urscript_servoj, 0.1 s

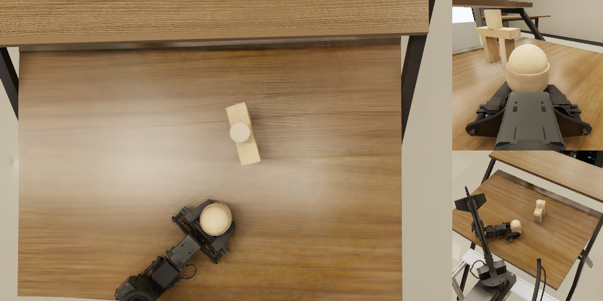R joints 53 40 41 100 -85 -8, 256 71 14, 68 -72 -10, -73 -69 0, 41. Camera 349 -10 786, 2 8 -100, -2 -100 -8
servoj([0.9317, 0.6970, 0.7130, 1.7458, -1.4749, -0.1412])
rq_move(44)

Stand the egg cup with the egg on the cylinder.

rq_move(255)
